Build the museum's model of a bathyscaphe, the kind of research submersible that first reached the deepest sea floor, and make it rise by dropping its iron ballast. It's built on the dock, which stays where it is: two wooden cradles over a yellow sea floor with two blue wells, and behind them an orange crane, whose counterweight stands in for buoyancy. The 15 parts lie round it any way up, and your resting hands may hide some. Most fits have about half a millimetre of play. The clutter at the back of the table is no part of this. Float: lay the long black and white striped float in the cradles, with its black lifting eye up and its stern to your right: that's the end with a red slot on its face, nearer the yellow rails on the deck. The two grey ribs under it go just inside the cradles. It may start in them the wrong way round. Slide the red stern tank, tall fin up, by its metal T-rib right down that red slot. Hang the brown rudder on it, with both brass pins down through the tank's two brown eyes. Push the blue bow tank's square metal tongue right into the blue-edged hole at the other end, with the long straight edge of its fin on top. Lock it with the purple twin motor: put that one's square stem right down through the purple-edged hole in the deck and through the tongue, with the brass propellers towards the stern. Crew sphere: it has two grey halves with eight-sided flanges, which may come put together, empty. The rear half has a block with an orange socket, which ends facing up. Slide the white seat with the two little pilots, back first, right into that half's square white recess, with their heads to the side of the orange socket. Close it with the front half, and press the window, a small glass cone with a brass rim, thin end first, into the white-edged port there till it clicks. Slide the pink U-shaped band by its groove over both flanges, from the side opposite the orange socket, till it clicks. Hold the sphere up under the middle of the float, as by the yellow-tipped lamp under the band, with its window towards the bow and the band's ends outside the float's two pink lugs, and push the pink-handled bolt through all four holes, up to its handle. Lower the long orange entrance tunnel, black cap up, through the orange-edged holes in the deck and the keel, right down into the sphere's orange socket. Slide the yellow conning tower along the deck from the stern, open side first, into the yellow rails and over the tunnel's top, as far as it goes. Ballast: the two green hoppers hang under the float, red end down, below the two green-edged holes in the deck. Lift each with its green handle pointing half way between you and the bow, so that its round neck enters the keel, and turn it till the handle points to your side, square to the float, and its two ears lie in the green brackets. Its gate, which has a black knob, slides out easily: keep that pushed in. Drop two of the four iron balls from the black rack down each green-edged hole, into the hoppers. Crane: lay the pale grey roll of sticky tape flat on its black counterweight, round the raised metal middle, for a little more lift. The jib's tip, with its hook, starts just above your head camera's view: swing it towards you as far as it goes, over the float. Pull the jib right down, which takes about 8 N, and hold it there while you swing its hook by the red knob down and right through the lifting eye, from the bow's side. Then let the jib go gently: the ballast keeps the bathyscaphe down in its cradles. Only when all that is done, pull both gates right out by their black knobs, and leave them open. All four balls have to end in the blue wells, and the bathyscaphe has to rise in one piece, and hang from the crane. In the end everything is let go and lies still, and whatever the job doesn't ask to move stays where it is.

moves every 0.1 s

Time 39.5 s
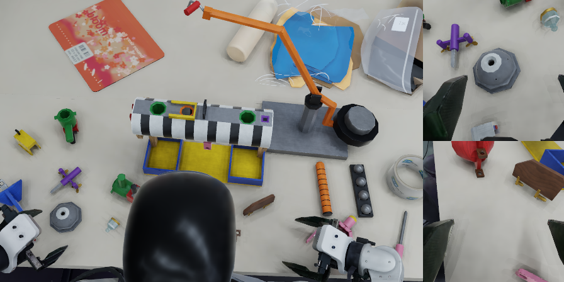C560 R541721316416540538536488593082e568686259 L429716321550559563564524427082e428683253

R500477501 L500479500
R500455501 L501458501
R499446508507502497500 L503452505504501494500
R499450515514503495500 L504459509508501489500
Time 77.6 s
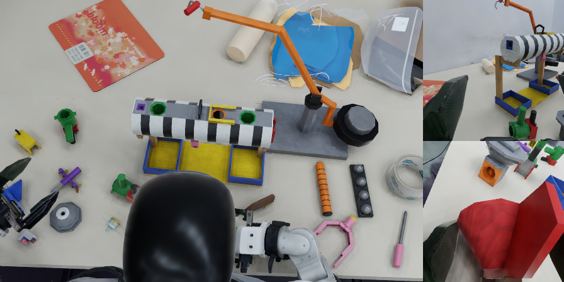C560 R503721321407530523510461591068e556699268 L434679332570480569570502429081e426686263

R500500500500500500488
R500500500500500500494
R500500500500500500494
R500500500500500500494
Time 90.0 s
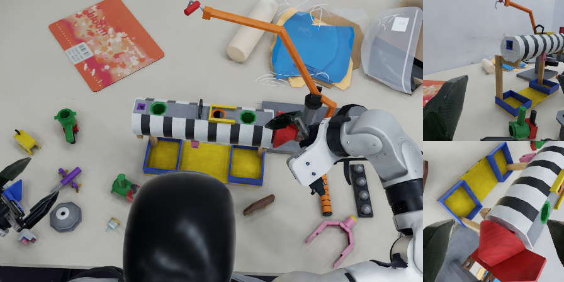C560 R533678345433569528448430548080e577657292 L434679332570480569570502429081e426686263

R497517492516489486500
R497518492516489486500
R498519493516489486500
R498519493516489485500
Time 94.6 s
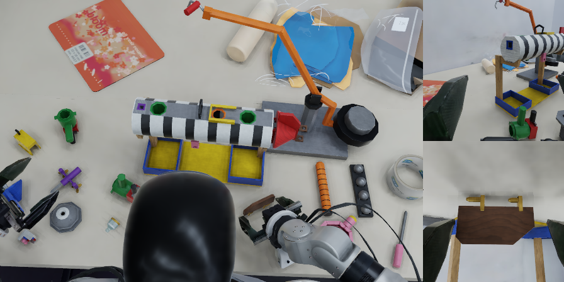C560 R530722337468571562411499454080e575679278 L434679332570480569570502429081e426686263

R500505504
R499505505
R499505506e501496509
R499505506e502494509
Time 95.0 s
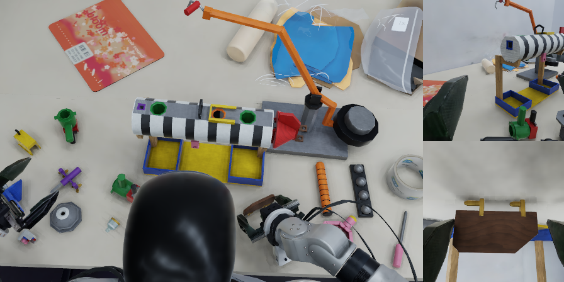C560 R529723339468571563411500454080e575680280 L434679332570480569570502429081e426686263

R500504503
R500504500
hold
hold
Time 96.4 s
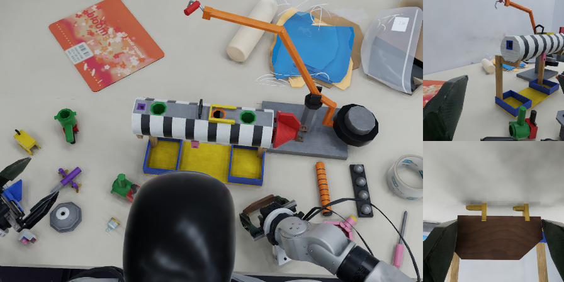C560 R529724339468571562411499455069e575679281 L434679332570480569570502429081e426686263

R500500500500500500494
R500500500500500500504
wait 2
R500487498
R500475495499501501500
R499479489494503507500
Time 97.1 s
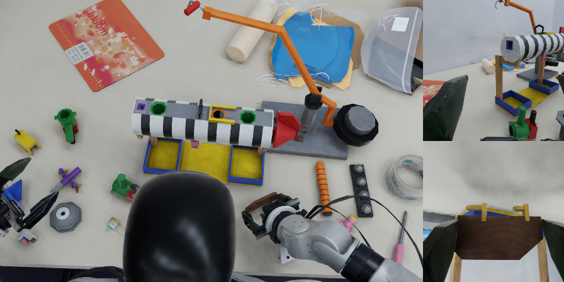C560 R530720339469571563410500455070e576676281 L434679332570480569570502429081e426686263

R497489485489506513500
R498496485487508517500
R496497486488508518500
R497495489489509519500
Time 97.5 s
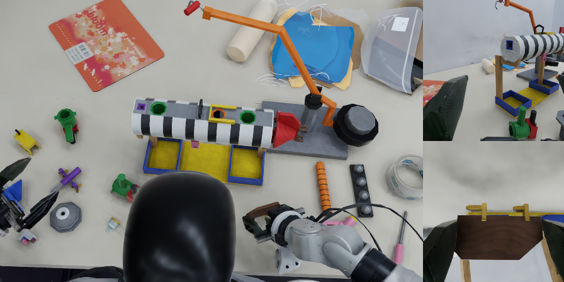C560 R530718333461574555409477466070e578671277 L434679332570480569570502429081e426686263

R497494491490509519500
R498491495491509519500
R498489497491509520500
R499487500492509521500
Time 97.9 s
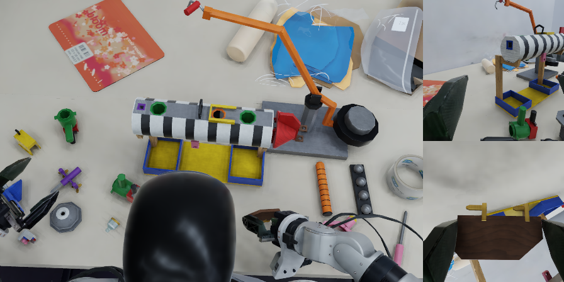C560 R529716330450570551414454479070e579668273 L434679332570480569570502429081e426686263

R500485502493510521500
R501482506495510521500
R502481508496510521500
R504479510496510521500
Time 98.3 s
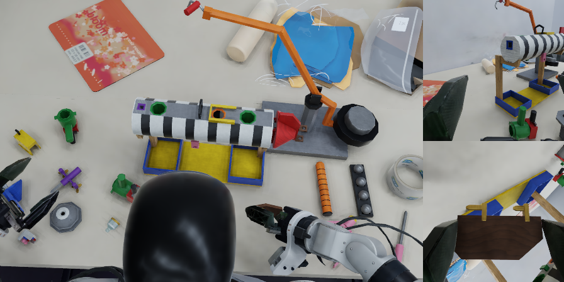C560 R529711331440560553426433492070e579666270 L434679332570480569570502429081e426686263

R505478512497510521500
R507476514498510522500
R509475514498510522500
R512474516499510522500
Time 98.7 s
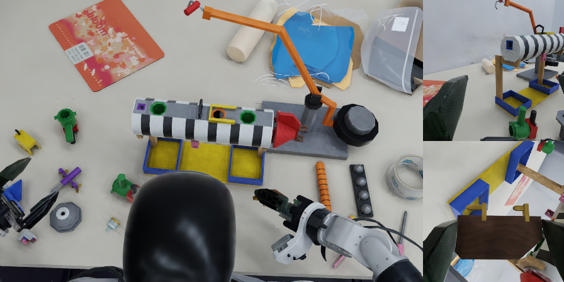C560 R531705334434548558441419500070e579666268 L434679332570480569570502429081e426686263

R513472518500510522500
R516471519501510522500
R518470520502511523500
R521468521503511523500
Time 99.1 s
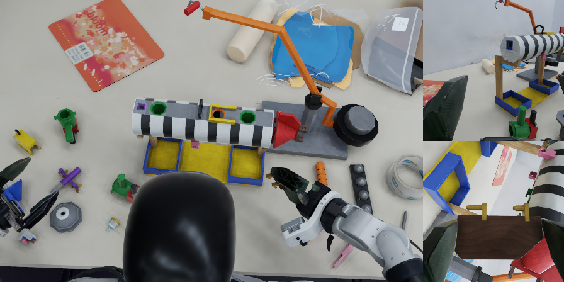C560 R536695341432528568466406505070e579666268 L434679332570480569570502429081e426686263

R523467522504511522500
R527467522504511521500
R529467521505511522500
R528469522505511520500
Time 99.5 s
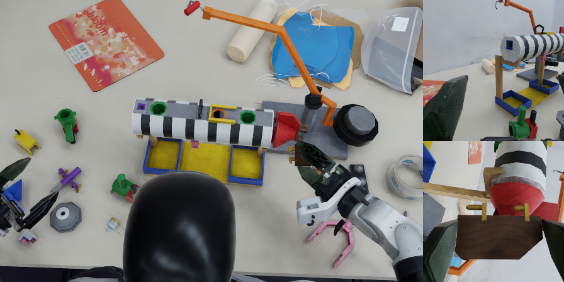C560 R544684349437509577489401502070e579667270 L434679332570480569570502429081e426686263

R526471523506510518500
R517482518503506512500
R510492513501504507500
R505497509500502504500
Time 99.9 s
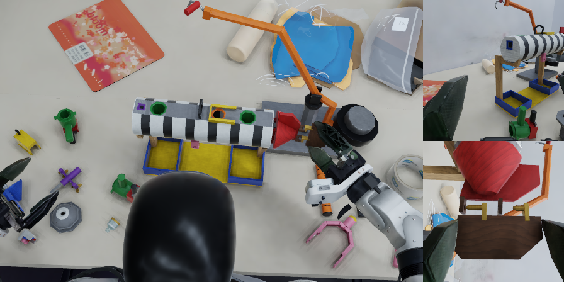C560 R549679355441498581500400498070e579669273 L434679332570480569570502429081e426686263

R503497509
R503498509
R503499506
R504499503
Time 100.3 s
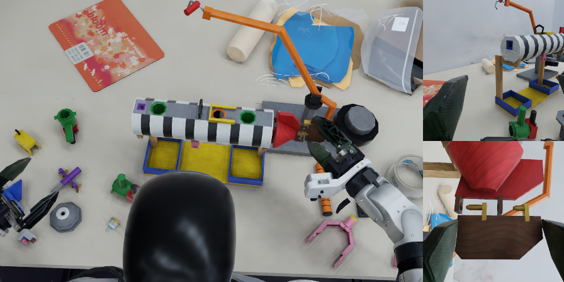C560 R549679357442498581500400498070e579670275 L434679332570480569570502429081e426686263

R504498501
R503497501
R502497501
R503497501
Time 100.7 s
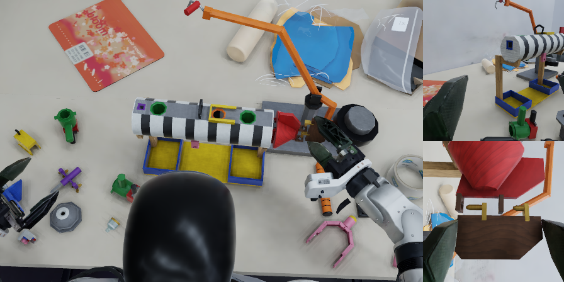C560 R549679357442498581501400498070e579670275 L434679332570480569570502429081e426686263

R502497501
R502498501
hold
hold
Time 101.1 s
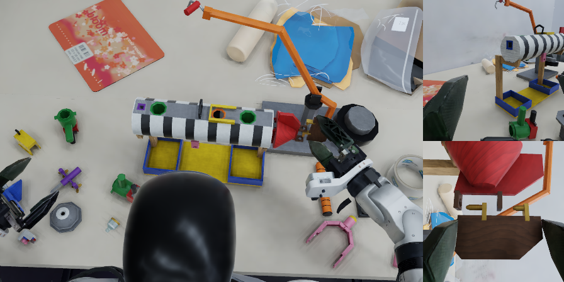C560 R550679357443497582502400498070e579670275 L434679332570480569570502429081e426686263

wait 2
R499500500
R498501499
R498501499
R497502499500499500500
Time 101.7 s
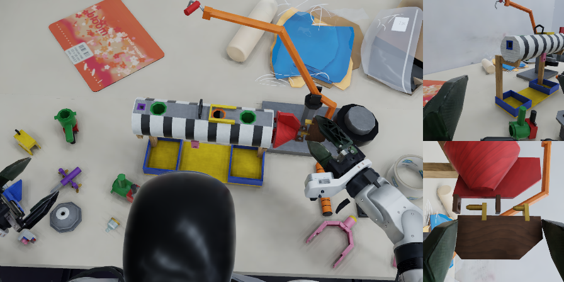C560 R549678357442497581503400498070e579670275 L434679332570480569570502429081e426686263

R499503500
R499505500
R499506499
R499506499
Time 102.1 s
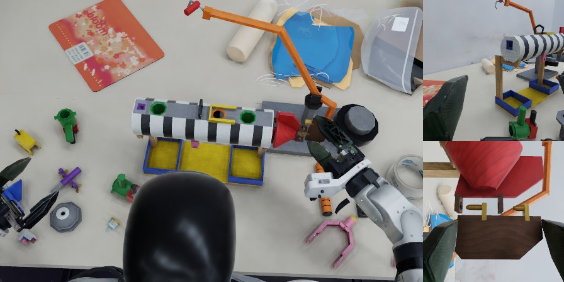C560 R549679357442496582503400498070e578671275 L434679332570480569570502429081e426686263

R499505500
R499506500
R499506499
R499506499
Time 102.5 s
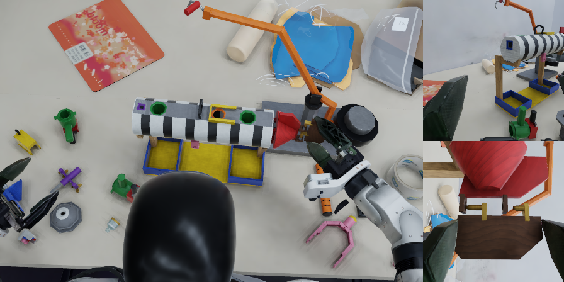C560 R549680357442496581503400498070e578671275 L434679332570480569570502429081e426686263

R499506499
R500507499
R499506500
R500507500
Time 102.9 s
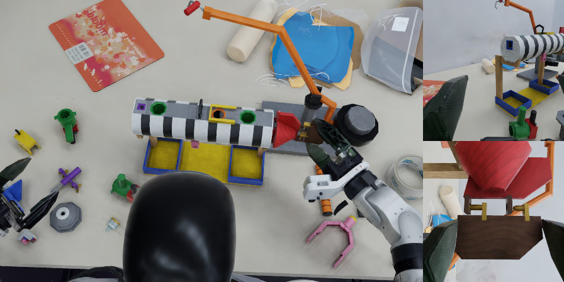C560 R549681357442496581503400497070e578672275 L434679332570480569570502429081e426686263

R500507500
R500506499
R500505500
R500505500
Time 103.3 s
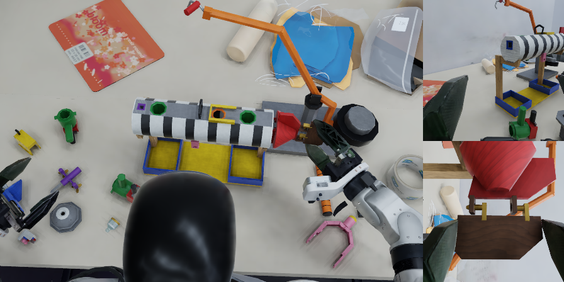C560 R549682357442496581503400497070e578672276 L434679332570480569570502429081e426686263

R500505500
R500504500
R500504500
R500504500
R500503499
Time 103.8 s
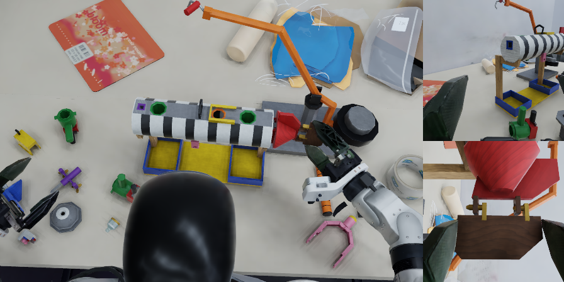C560 R549683357442496581503400498070e578673276 L434679332570480569570502429081e426686263

R500502499
hold
hold
hold
R500500500500500500514
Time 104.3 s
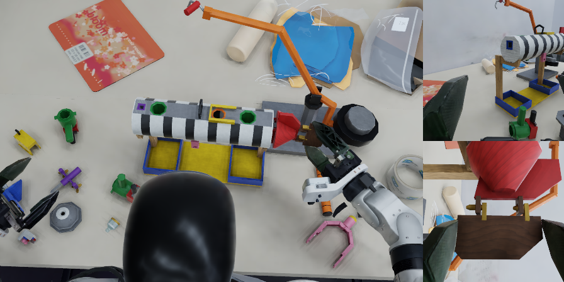C560 R549683357441497581503400498071e578673276 L434679332570480569570502429081e426686263

R500500500500500500513
R500500500500500500508
hold
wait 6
R505500492 L496506501496493501500
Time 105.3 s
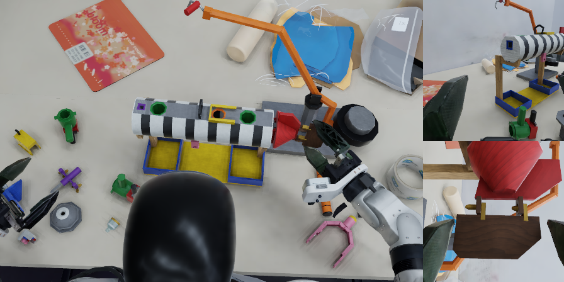C560 R549683357442497581503400498081e578672275 L433679333569481570571502430081e426686262

R511500485 L493511502494486503500
R513496480498502501500 L492514503493482504500
R512490480497504504500 L492512504493481505500
R509486484494507510500 L491512504493480505500
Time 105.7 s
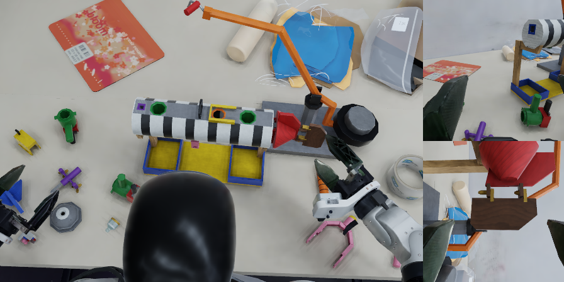C560 R554685349446501584505400504081e578669268 L430685334553491584585499447081e428686256

R506484490492508513500 L491512504493480505500
R503484493490508515500 L491513504493480505500
R503486494489507516500 L491513503493480505500
R503488493488505518500 L491514503493480505500
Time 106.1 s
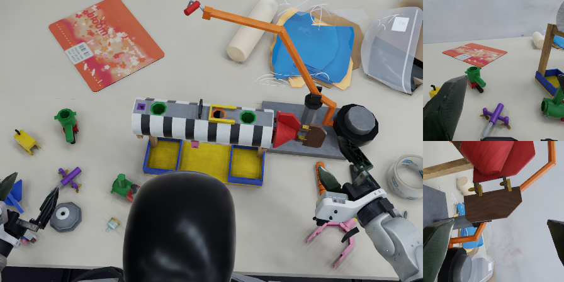C560 R555681346454504589523404516081e578665261 L427689335530501595595500470081e431685250

R503489493488503519500 L491514503492481504500
R503491492488502519500 L492516503491481504500
R503492492488501519500 L492516502491480504500
R503494491488499520500 L492517501492480504500
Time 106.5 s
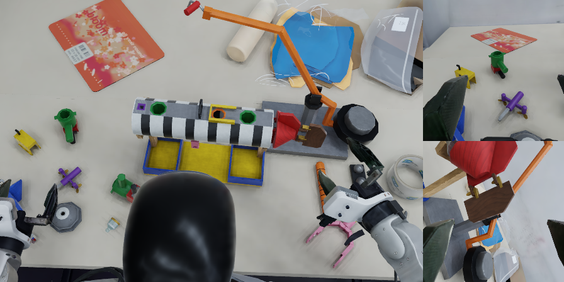C560 R556679342455508589544415529081e578661258 L423694336505512599600502495081e433685247

R503495490489498520500 L492517501492480504500
R504496490489497520500 L492517501491481505500
R505497490490497520500 L492516501491481505500
R506498490490497521500 L492516501491480504500
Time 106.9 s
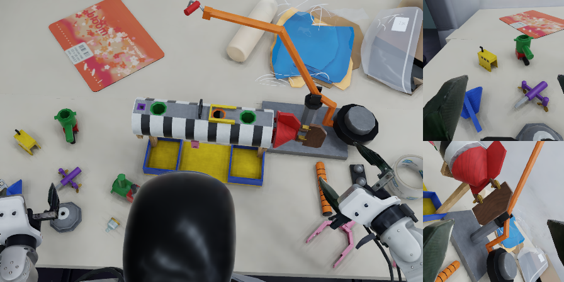C560 R557677339450508586561432541081e577660257 L420700337480521596598508519081e435687248

R505499490490496521500 L492517501491480504500
R506502489490496521500 L492518500491480504500
R506502489491495521500 L492518499491480504500
R506503489491495521500 L492518499491480504500
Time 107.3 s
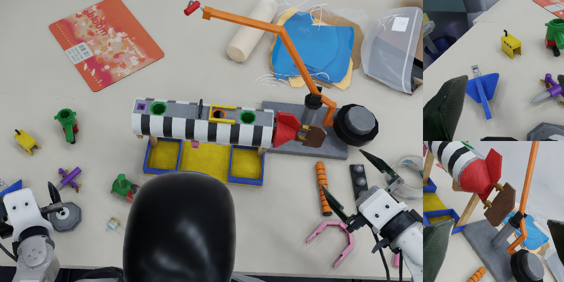C560 R557677335443504582572454552081e577660257 L416705338456529585590514542081e435692253

R506504489491495521500 L492518499490480505500
R507505488492495521500 L492518499490481505500
R507506488492495521500 L492519498490481505500
R506506492494497514500 L495514498492487503500
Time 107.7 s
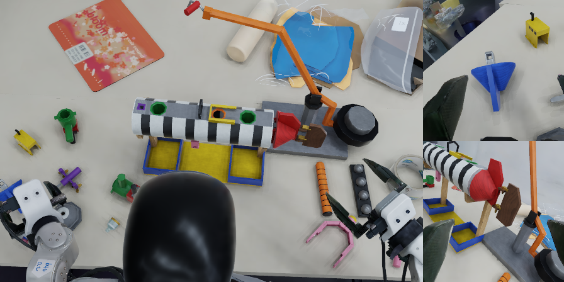C560 R558677331438496578576476560081e577663256 L413710339436534569577523560081e437698261

R505506493495497513500 L496512498493488503500
R504506492496496513500 L496511499494488503500e503507516
R505507492496496513500 L497511500494489503500e504507517
R504506494497497508500 L499508500495494502500
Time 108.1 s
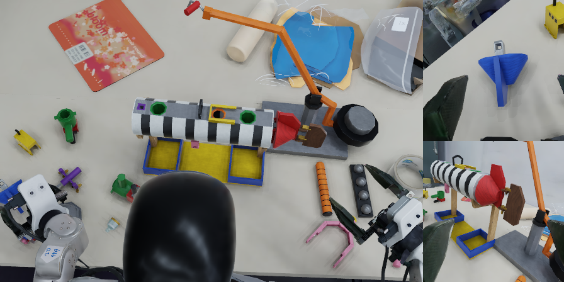C560 R559678329435488575576489564081e576666257 L411714339426536557567530568081e439700267

R503506494498497507500 L500507500496494501500
R503506494499497508500 L499507501496492502500
R503506493499496510500 L499508501496491502500
R503507493499495510500 L498507501496491503500
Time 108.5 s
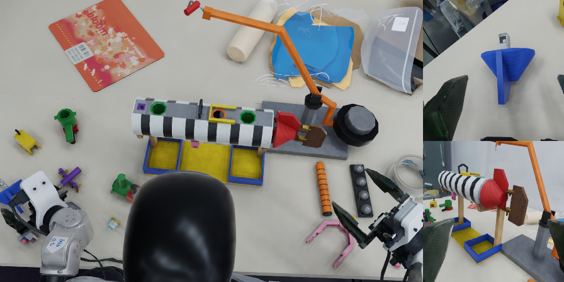C560 R560678328433482572574494567081e576669257 L409716339421537549560533573081e440702271

R503506494499497507500 L499505501497494503500
R502505496498499504500 L501502501498498502500
R501504498 L503500501
R500503499 L504499503
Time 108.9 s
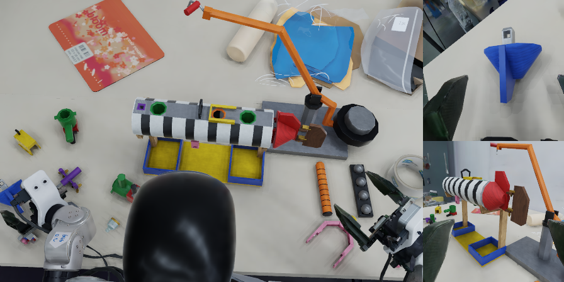C560 R561679327433478571573499569081e576671258 L408717339418538543556536575081e442703273

R500503498 L504499503
R500503498 L504499503
R500502499 L503498502
L502498502
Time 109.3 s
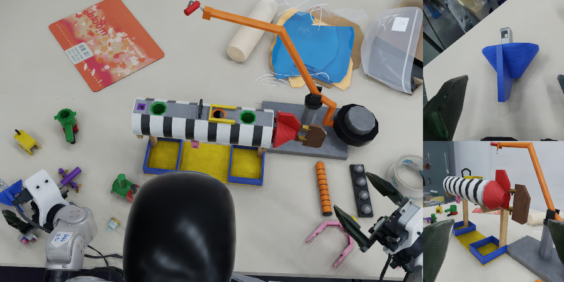C560 R560679327433478571572500569081e576671258 L409717339418537543556537574081e442703273

L501498502
L501499501
hold
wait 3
L494502503500500499500
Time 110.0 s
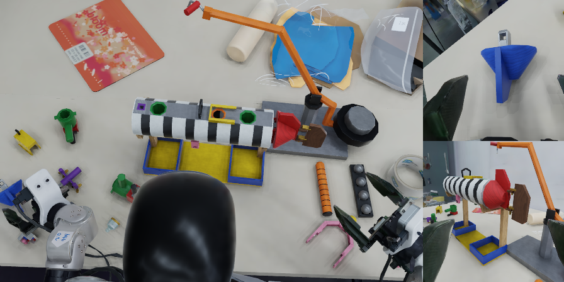C560 R560680327433478571572500569081e576671258 L409717339418537544556536574081e442703274

L487505506501499498500
L481507507
L481506507501498498500
L486503504
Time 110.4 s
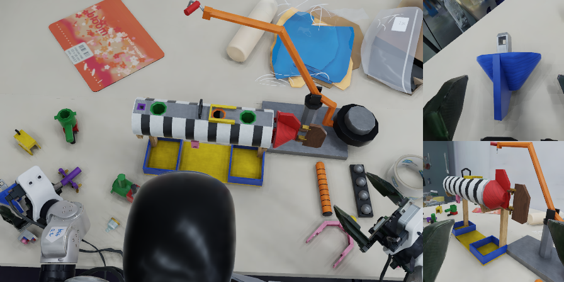C560 R561680327433478571572500569081e576671258 L405719342419539544557534575081e440702276

L488503504
L488503503
L488502504
L491500502
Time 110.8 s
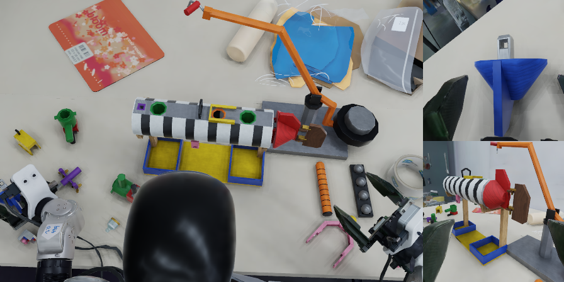C560 R561680327433478571572500569081e576671258 L402721343419540543557534575081e440702277

L492500502
L491500503
L490500503
L490500503
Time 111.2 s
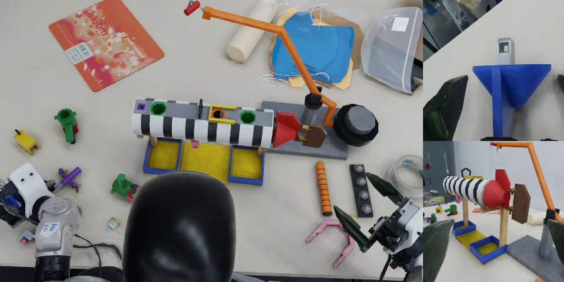C560 R561680327433478571572500569081e576671258 L400722344419540543557534575081e439701278

L492500501
L494498501
L496497500
L496497500
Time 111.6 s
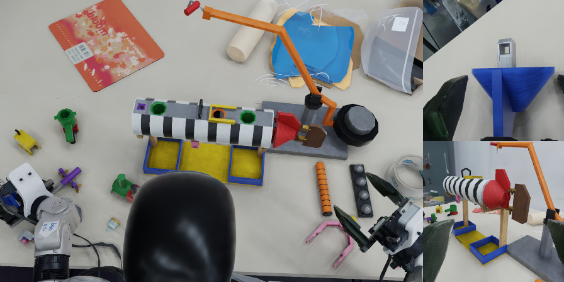C560 R561680327433478571572500569081e576671258 L400722345419540543557534575081e439701278

L496497500
L496497500
L498498500
hold
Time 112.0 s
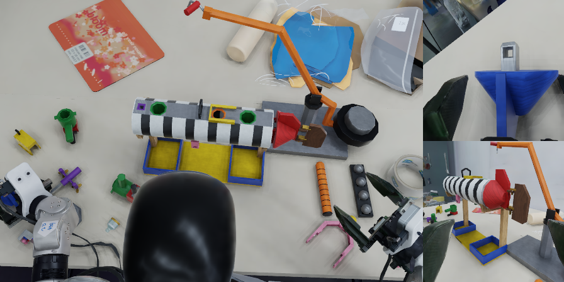C560 R561680327433478571572500569081e576671258 L399722345419539543556534575081e439701278

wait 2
L500500500500500500494
L500500500500500500494
L500500500500500500488
L500500500500500500488
